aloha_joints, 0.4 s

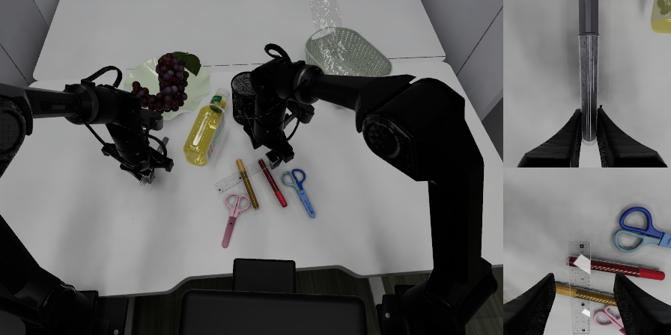R joints 40 125 -89 2 60 92, 325 -44 64, 1 0 -100, -82 -57 -1, 57. L joints -19 104 -53 2 44 -4, 279 219 45, -2 1 -100, -28 -96 -1, 14. Camera -114 -1 697, 54 -1 -84, -1 -100 1
[-0.332, 1.813, -0.920, 0.031, 0.764, -0.067, 0.14, 0.693, 2.181, -1.550, 0.027, 1.039, 1.606, 0.57]

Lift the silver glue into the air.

[-0.333, 1.797, -0.943, 0.027, 0.788, -0.061, 0.00, 0.693, 2.181, -1.551, 0.027, 1.039, 1.606, 0.58]
